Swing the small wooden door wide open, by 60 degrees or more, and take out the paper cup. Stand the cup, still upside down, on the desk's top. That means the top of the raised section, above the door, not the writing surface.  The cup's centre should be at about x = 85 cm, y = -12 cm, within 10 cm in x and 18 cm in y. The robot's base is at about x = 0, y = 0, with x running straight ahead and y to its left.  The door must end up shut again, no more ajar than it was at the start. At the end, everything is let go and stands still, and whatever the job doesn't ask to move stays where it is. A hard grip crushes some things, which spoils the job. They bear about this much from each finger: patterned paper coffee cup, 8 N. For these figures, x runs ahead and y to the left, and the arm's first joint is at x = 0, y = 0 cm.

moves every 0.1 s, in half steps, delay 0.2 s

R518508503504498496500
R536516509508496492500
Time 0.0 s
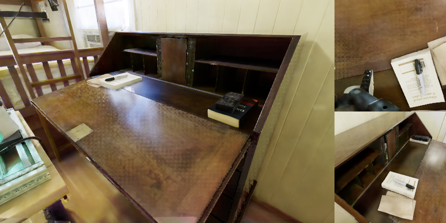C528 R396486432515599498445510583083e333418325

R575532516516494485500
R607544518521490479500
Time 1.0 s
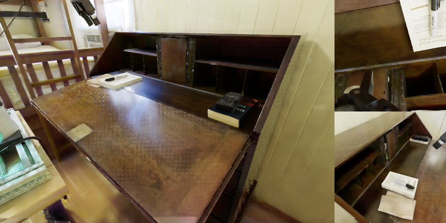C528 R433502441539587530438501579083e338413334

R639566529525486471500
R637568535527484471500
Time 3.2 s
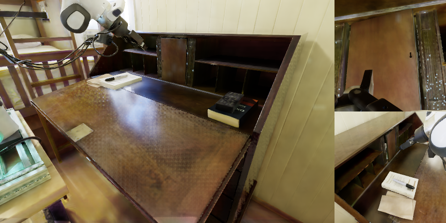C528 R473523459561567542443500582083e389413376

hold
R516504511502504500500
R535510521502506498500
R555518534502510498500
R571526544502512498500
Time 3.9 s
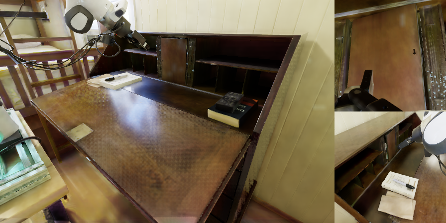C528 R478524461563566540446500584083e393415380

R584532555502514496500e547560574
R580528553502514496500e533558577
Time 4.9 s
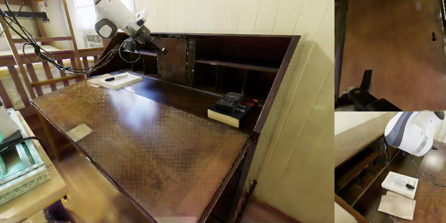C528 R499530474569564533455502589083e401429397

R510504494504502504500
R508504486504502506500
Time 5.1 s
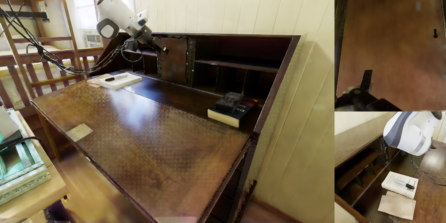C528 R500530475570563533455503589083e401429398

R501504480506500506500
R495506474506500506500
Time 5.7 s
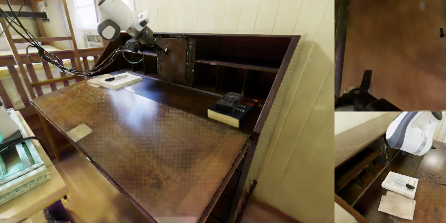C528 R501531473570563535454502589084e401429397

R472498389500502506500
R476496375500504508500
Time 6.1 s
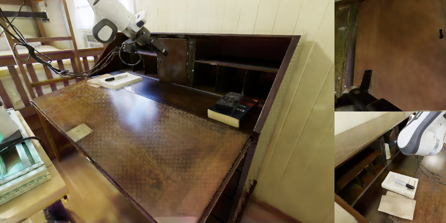C528 R497531465569564535453501588084e401425392

R493492360500502510500
R490490372500500510500
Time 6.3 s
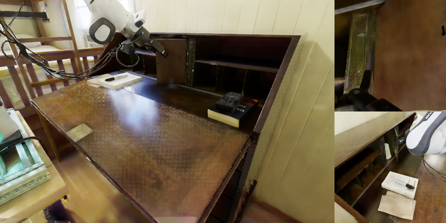C528 R499532454569565533455503589084e401422387

R496490382502500512500
R504492390502500512500
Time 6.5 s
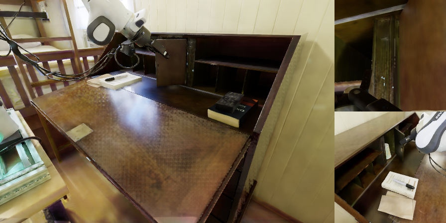C528 R501532445569565532455503589084e401420382

R517494399502498512500
R527496405502498510500
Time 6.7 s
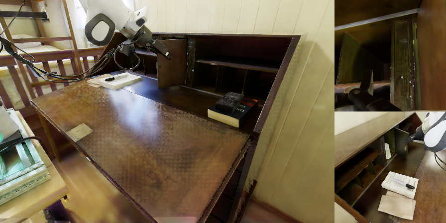C528 R504531435568566532455503589084e402418376

R537498415502500510500
R546502424502500510500
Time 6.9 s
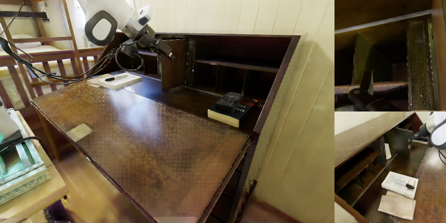C528 R508530430568566532455503589084e403418372

R546502446502500510500
R549500462502500508500
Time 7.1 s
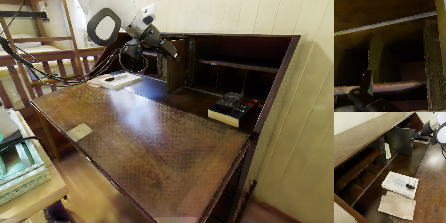C528 R512530423568566532455503589084e405418368

R541504481504500508500
R532508491504500508500
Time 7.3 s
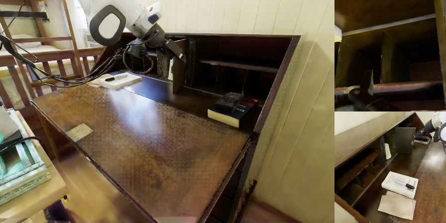C528 R516529418568567532455503589084e406418366

R518512499504500508500
R506512502504500508500
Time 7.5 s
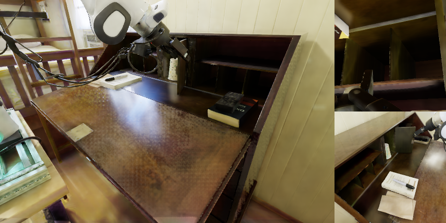C528 R520529417568566532455503589084e408419364

R496512506502500508500
R492510506502500508500
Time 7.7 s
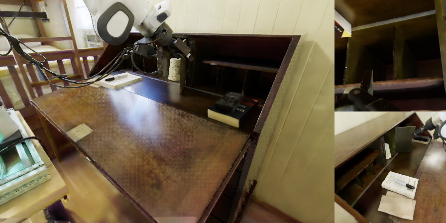C528 R521529416568566532455502589084e409419364

R490510504502500508500
R490508504502500508500
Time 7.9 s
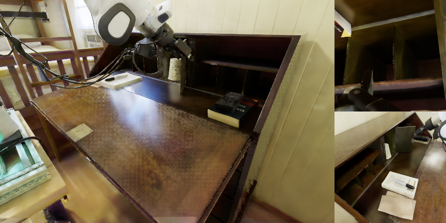C528 R522529417568566532455502589084e409419364

R492506502502500506500
R496504498
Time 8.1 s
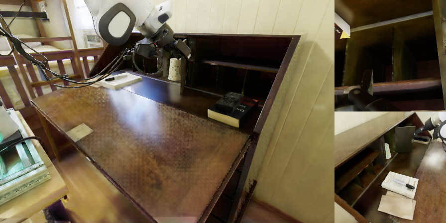C528 R521530417566567533455501589084e409419363

R498500496
hold
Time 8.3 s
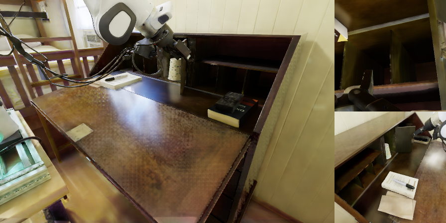C528 R521531417566568533455500589084e410419363

hold
hold
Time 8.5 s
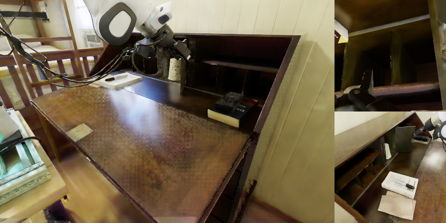C528 R521531417565568533455500589084e410419363

hold
hold
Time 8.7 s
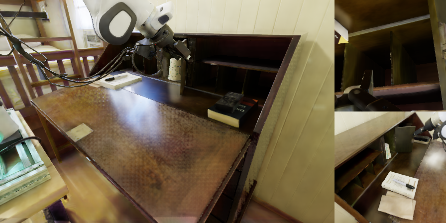C528 R521531417565568533455500589084e409419363

hold
R476498509
R455496518
R429494534500496500500
R411490545500494498500
R398486565502484496500
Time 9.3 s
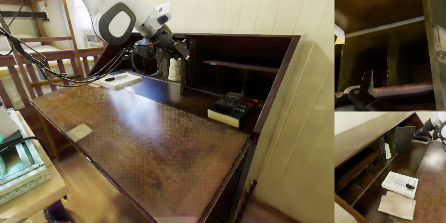C528 R518531420564569534454499589084e408419364

R393484582502474494500
R397486595502466492500
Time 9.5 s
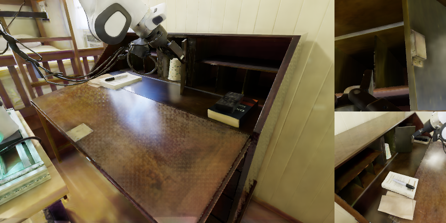C528 R511531426563569537451499587084e406418365

R405488605502462492500
R436496608504462492500
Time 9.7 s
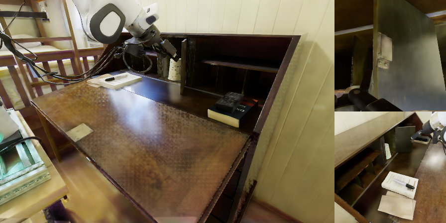C528 R504530434560568542443499582084e405417366

R466502611508464492500
R506510610510466492500
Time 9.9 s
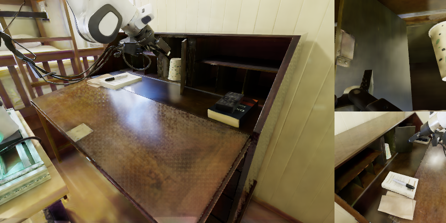C528 R497530442556567548434500576084e404417366

R540520611512470492500
R562526606514474492500
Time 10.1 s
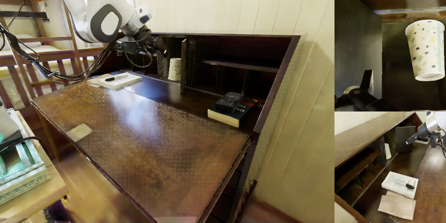C528 R494529450552566554428501569084e406418367

R567532602512476494500
R559530586510480496500
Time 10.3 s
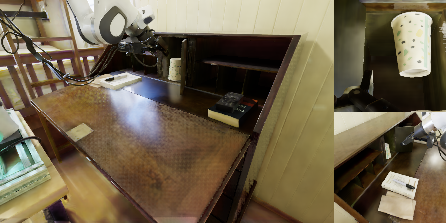C528 R497530457549564559423501564084e412422367

R550526568508484496500
R536518545506490496500
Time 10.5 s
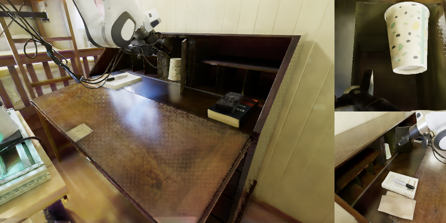C528 R500532464546563563419500559084e418426367

R523512529504494496500
R513508518504496498500
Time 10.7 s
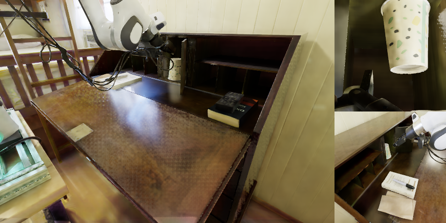C528 R503533467545562565418500557084e422430367

R506506512
R504506508
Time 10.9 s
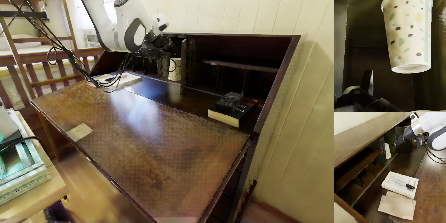C528 R504533468545561565418499557084e423431367

R502508506
R502508506
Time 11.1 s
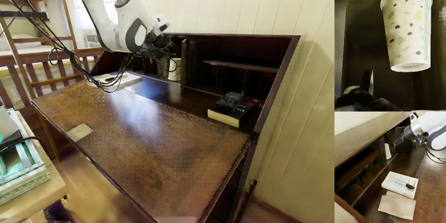C528 R505533469545561566418499557084e424432367

R500506506
R500502504
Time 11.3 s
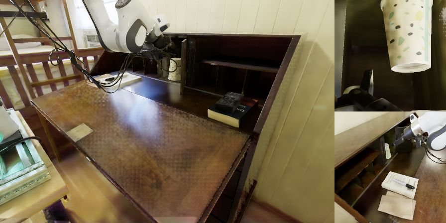C528 R505534469544561566417499556084e424432367

hold
hold
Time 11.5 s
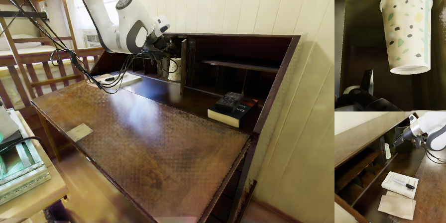C528 R505535469544561566417499556084e425433367

R500496500
hold
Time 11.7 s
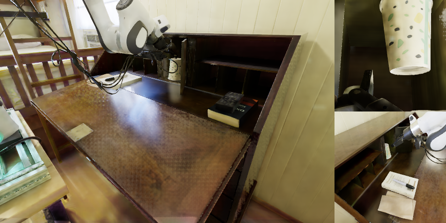C528 R505535469544561566417499556084e425433367

hold
hold
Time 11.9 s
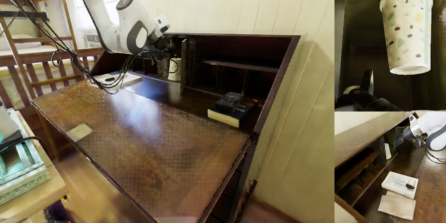C528 R505534469544560567417499556084e425433367

hold
hold
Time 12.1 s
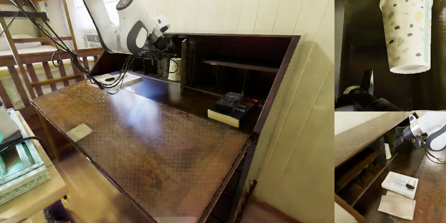C528 R505534470544560567417499556084e425433367

hold
R511508516498494500486
R521516533498486500486
